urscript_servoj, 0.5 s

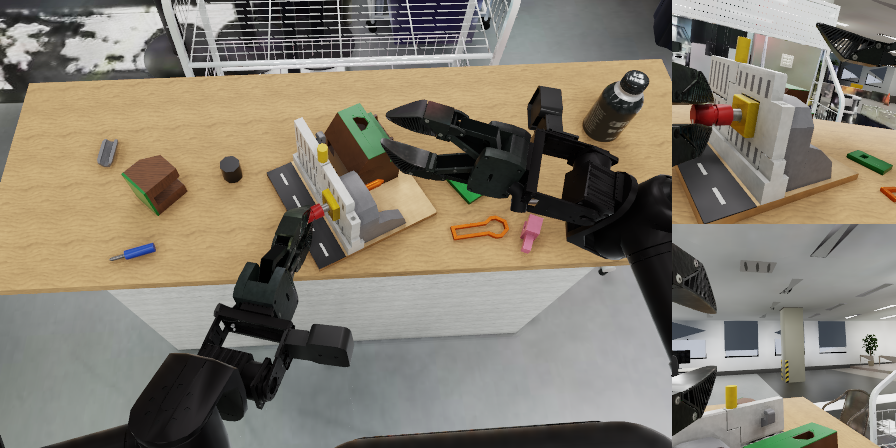R joints -26 -28 16 -80 -140 59 -17, 524 -32 311, 35 94 3, -2 4 -100, 52. L joints -26 53 -76 -135 -28 56 11, 478 81 176, 91 -35 -21, -27 -13 -95, 18. Camera 136 55 827, 45 -2 -89, -5 -100 0
servoj([-0.4474, -0.4959, 0.2835, -1.3923, -2.4511, 1.0231, -0.2953]) # right
rq_move(115) # right
servoj([-0.4536, 0.9292, -1.3245, -2.3571, -0.4812, 0.9855, 0.1889]) # left
rq_move(207) # left

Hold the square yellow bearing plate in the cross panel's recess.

rq_move(116) # right
servoj([-0.4709, 0.8945, -1.3380, -2.3397, -0.4925, 0.9998, 0.1700]) # left
rq_move(255) # left
